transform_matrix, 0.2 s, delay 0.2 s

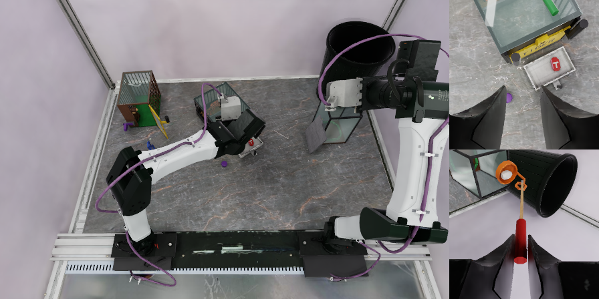R 308 -347 408, 71 13 -69, 69 5 73, 13. L 335 11 179, 81 8 -59, 12 -99 4, 38. Camera -176 1 949, 50 4 -86, 0 -100 -4
right matrix: -0.134 0.686 0.715 0.308 0.990 0.054 0.133 -0.347 0.053 0.725 -0.686 0.408; gripper: 0.013
left matrix: 0.579 0.124 0.806 0.335 0.101 -0.992 0.080 0.011 0.809 0.035 -0.587 0.179; gripper: 0.038

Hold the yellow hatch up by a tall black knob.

right matrix: -0.139 0.690 0.711 0.304 0.989 0.056 0.139 -0.346 0.056 0.722 -0.690 0.407; gripper: 0.000
left matrix: 0.567 0.150 0.810 0.348 0.089 -0.989 0.120 0.020 0.819 0.004 -0.574 0.159
